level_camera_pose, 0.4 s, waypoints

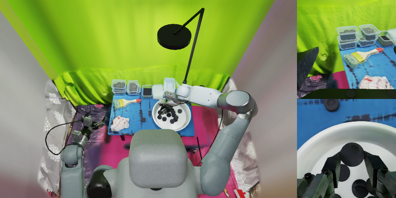R 75 1143 615, -44 90 3, 8 0 100, 34. L -320 969 518, 24 26 94, 97 1 -25, 101. Camera 1216, -1 84 54, 100 1 0
R519786404456590503508500600034 L420742379524526594597501475101

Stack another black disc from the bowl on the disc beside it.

R508782401456590503508501600026
